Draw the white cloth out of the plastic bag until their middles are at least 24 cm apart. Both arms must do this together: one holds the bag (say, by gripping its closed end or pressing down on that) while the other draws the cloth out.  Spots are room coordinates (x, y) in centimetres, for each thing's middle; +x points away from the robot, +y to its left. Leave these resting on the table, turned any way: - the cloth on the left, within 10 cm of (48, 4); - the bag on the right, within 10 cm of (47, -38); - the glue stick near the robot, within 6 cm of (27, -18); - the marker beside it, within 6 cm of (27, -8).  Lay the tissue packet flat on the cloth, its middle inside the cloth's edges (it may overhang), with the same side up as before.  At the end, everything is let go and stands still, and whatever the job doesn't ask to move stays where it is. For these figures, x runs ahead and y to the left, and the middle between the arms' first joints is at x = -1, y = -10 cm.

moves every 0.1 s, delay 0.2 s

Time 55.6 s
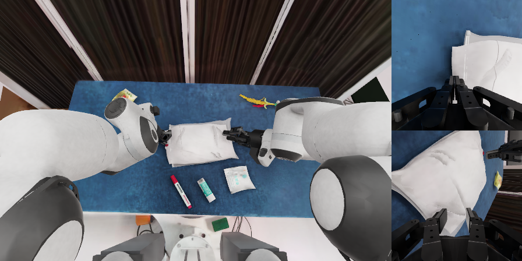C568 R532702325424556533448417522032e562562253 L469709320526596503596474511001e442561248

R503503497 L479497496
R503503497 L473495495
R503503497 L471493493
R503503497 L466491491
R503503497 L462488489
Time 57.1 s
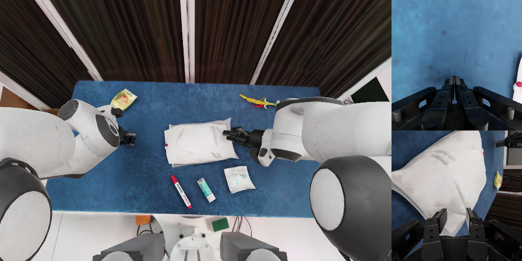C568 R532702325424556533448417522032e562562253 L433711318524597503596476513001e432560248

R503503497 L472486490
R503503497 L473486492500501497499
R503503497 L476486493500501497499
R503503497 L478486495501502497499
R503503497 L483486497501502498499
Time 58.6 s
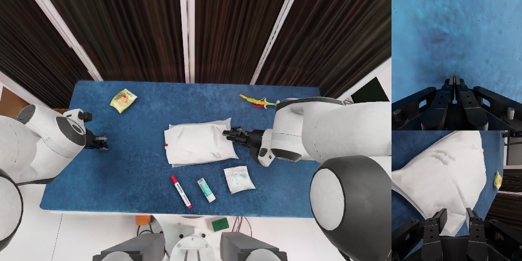C568 R532702325424556533448417522032e562562253 L408710314524597503596476513001e423560246

R503503497 L504490501
R503503497 L505490501
R503503497 L506490501
R503503497 L506490501
R503503497 L506490501
R503503497 L505491501
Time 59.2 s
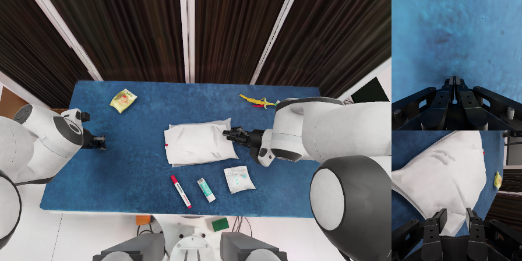C568 R532702325424556533448417522032e562562253 L406709314524597503596476513001e423560246

R503503497 L503492500
R503503497 L502494499
R503503497 L501496498
R503503497 L501498498
R503503497 L501498498
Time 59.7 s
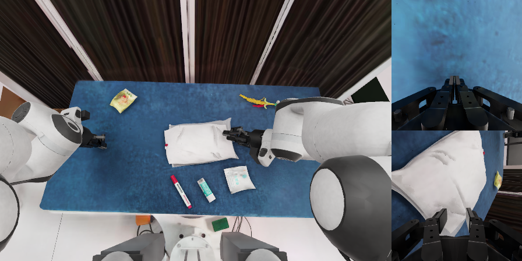C568 R532702325424556533448417522032e562562253 L407708314526597503596474512001e423559245

R503503497 L500499498
R503503497 L500499498
R503503497 L500499498
R503503497 L500499498
R503503497 L500499498
R503503497 L500499498
R503503497 L501500498
R503503497 L501500498
R503503497 L501500498
R503503497 L515496498500500500529
R503502498 L529491499500500500529
R503502498 L543486500500500501526
R503502498 L539487501500499501517
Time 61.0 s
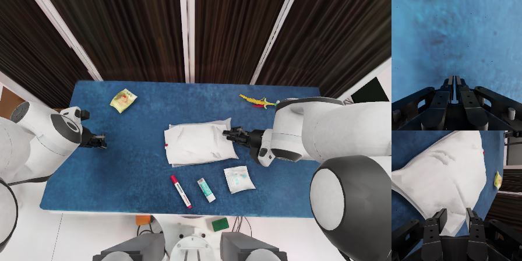C568 R532702325424556533448417522032e562562253 L408707314526596503596474511009e424558244

R502501498 L543488501500499501508
R502501498 L543491502
R502500498 L546492502500497501500
R502500498 L536495502500497502500
R502500498 L538498504501497502500
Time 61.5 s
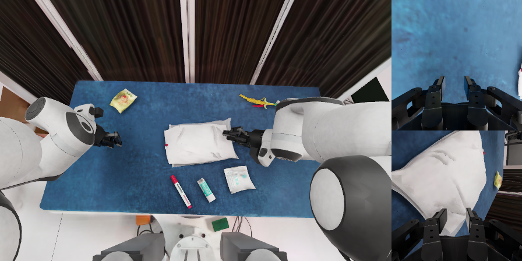C568 R532702325424556533448417522032e562562253 L423702315527596502596473509030e428556240

R502500498 L540500506501497502500
R501499499 L545502508502496502500
R501499499 L537503507502496502500
R501499499 L539503508502496502500
R501499498 L540504508502495502500
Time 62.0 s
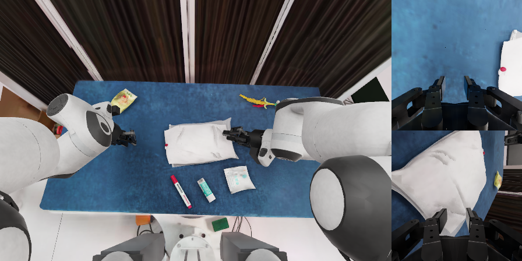C568 R532702325424556533448417522032e562562253 L438701315527596500596473508030e432555239

R501499498 L545505510502495502500
R501499498 L538505509502495501500
R501499498 L536506509502496501500
R501499498 L531507510501496501500
R501499498 L529507511501495501500
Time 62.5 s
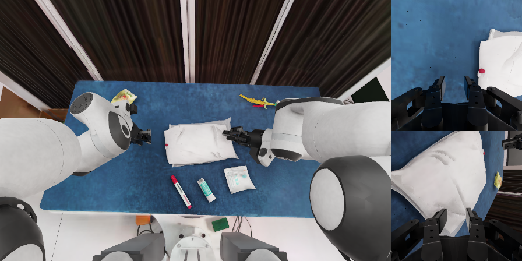C568 R532702325424556533448417521032e562562253 L452700316527596501596473508030e436555239

R502499498 L527508512501495501500
R502499498 L521508512502496501500
R502499498 L518509513502496501500
R502499498 L516510512502496501500
R502499498 L517510512501496501500
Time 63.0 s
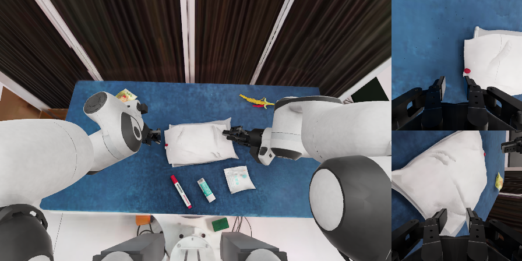C568 R532702325424557531447418522032e561562253 L460700316527596501596474508030e439555239

R502499498 L517510512501496501500
R502499498 L518509513501496501500
R502499498 L517509512502496501500
R501499498 L516509512502496501500
R501499498 L512509511502496501500
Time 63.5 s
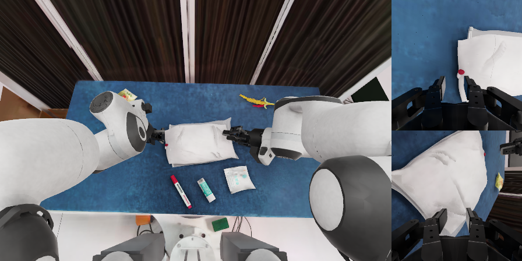C568 R532702325424557531447418522032e561562253 L463700317526596501596474509030e440555239

R501499498 L510509511501496501500
R501499498 L508509511501496501500
R501499498 L507509511501496501500
R501499498 L507509510501497501500
R501499498 L507509510501497501500
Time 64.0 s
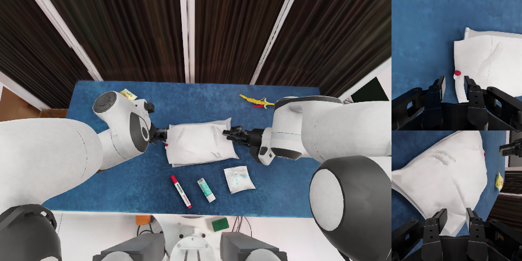C568 R532702325424558531447418522032e561562253 L465700317526596501596474509030e441555240

R501499498 L507509508
R500499498 L505507507
R500499498 L505506507
L504505507
L504505507
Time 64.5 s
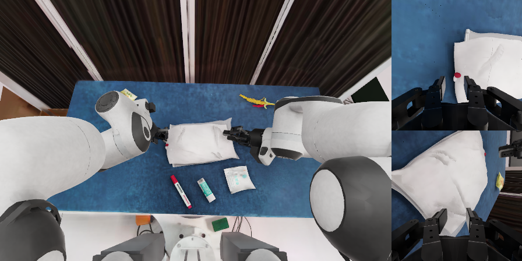C568 R533702325425558531447419522032e561562253 L466701318526597501596474510030e441556241

L504505506
R499499499 L504505506
R498499499 L504505506
R498499499 L504505506
R498499499 L504505506
R498499499 L504505505
R498499500 L504504504
R498499500 L502503502
R498499500
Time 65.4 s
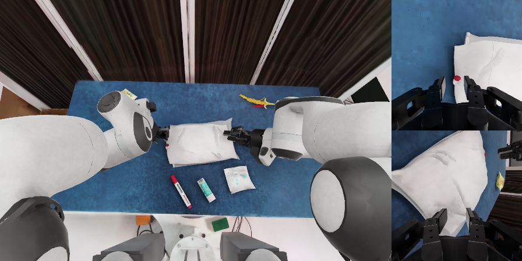C568 R533702325425558531446419523032e561562253 L467702319526597502596474511030e441557242

R498499500
R498499500
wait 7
R499500500 L501504500500500500491
R500501500 L502509500500500500491
L502509500500500500494
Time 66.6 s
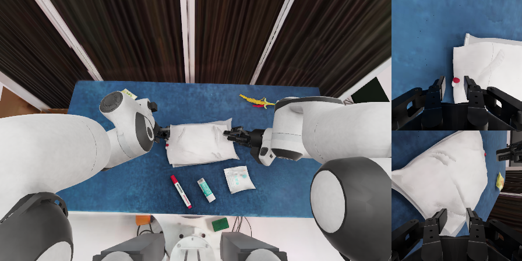C568 R533702325425558531446419523032e561562253 L467703320525597503596475511029e442557243

L503512500
L504514500
L504514501
L504515501
L503514502
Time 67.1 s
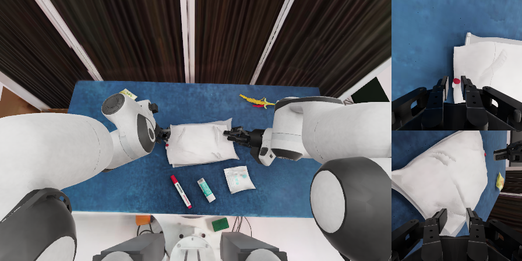C568 R533702325425558531446419523032e561562253 L468705319525597503596475512021e442558244

L503514502
L503513503
L502510503
L501507503
L501505502
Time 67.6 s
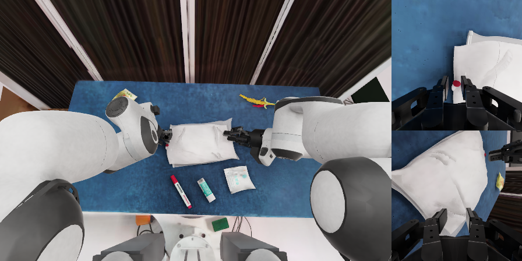C568 R533702325425558531446419522032e561562253 L469708319525597503596475513021e443560247

L501504502
L501504502
L501504502
L501504501
L501503501
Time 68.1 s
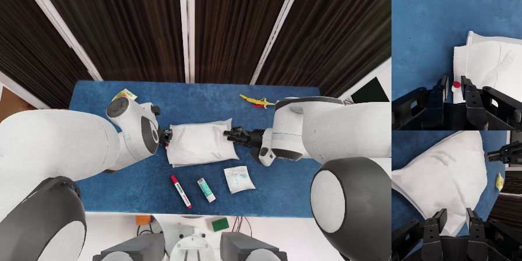C568 R533702325424558531447418522032e561562253 L469709320525597503596475512021e443561248

L500503501
L500503501
L500503501
L500503501
L500503501
L500503501
L501503501
L501502501
hold
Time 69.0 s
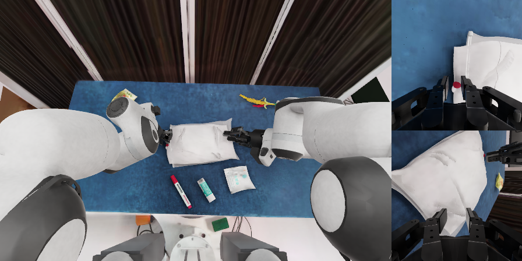C568 R533702325424558531447418522032e561562253 L469710320525597503596475511021e443561248

hold
hold
hold
hold
hold
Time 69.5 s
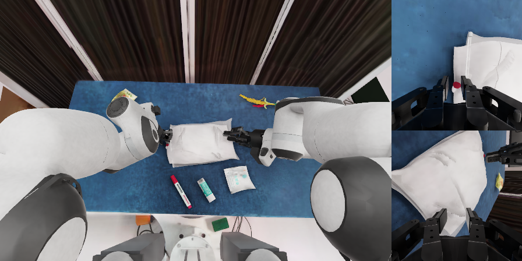C568 R533702325424558531447418522032e561562253 L469710320525597503596475511021e443561249

hold
hold
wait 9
L500500499500500500479
L500500499500500500479
L499500499500500500482
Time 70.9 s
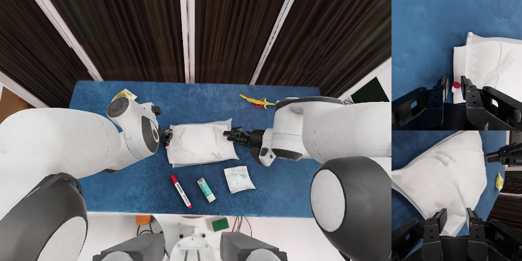C568 R533702325424558531447418522032e562562253 L469710320525597503596475511019e443561249

L496501499500499500490
L496501499500499500491
L496501499500500500491
L496500499
L496500499
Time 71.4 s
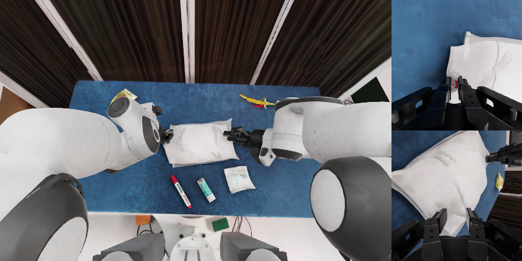C568 R533702325424558531447418522032e562562253 L470710320526597503596474511010e443561249

L496500499
L496500499
L496500499
L496500499
L496500499
L496500499
L497500499
L498500499
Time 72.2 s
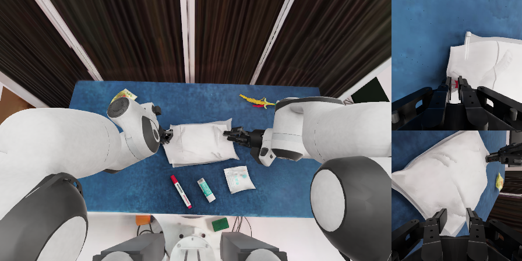C568 R533702325424558531447418522032e562562253 L470710320526597503596474511010e443561249

L498500499
hold
hold
hold
hold
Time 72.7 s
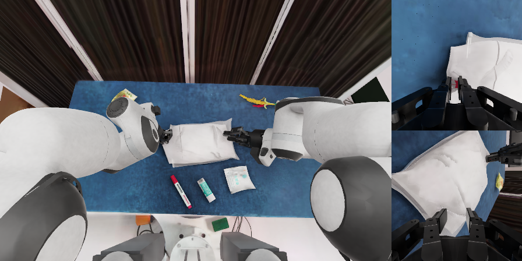C568 R533702325424558531447418522032e562562253 L469710320526597503596474511010e442561249

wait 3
L493497498
R500501501 L486495497
L479494497
L474492496
L470490495
L468489494
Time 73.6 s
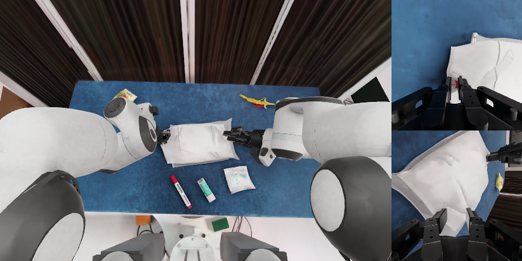C568 R533702325424558531447418522032e562562253 L466710320526597503596474511010e441561249

L462488493
L458487492
L468487493
L467487492
L466487493
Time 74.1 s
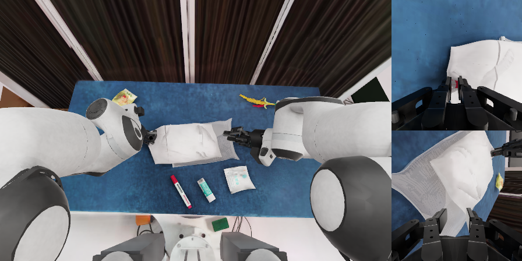C568 R533702325424558531447418522032e562562253 L452710319524597504596475512010e437560248

L475487494
L470487494
L466487494
L474487495
L470487494
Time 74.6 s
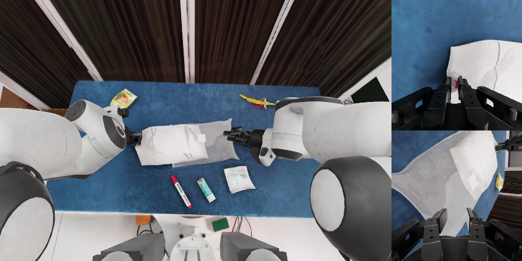C568 R533702325424558531447418522032e562562253 L439710318524597504596475512010e433560247

L468487494
L476487495
L472487496
L472487497
L474487498
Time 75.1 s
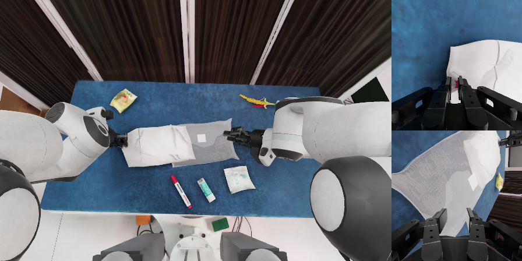C568 R533702325424558531447418522032e562562253 L426710316524597504596475513010e429559247

L476487499
L481487501
L485487503
L488488504
L493488504
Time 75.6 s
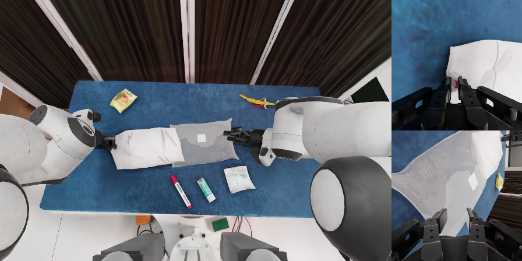C568 R533702325424558531447418522032e562562253 L415710314524597504596476513010e425559246

L494488504
L494489504
L493489504
L492489504
L493489505
